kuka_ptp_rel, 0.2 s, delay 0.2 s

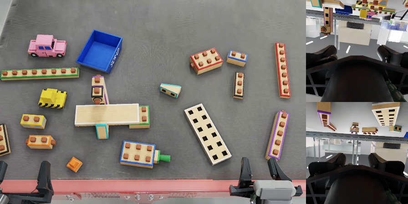R joints -5 0 1 -6 13 2, 185 -302 131, 97 -7 -21, 5 100 -7, 46. L joints -1 1 0 -3 7 -4, 188 274 149, 100 -8 -6, 7 99 -12, 86. Camera -6 -4 840, 46 -5 -88, -4 -100 3

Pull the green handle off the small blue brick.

R: PTP_REL {A1 0.59, A2 -0.01, A3 -1.75, A4 -0.10, A5 5.65, A6 -1.49}
